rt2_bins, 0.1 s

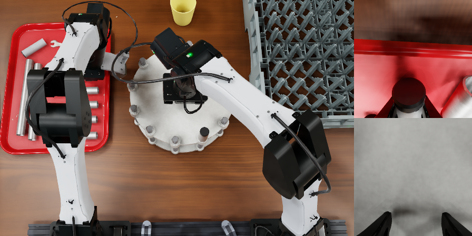R 335 18 118, 11 8 -99, 0 -100 -8, 47. L 443 286 22, -5 31 -95, -100 -9 2, 22. Camera 27 36 915, 30 -1 -95, -1 -100 0

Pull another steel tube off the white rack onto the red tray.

0 128 128 128 128 128 128 122 128 128 128 128 128 128 223
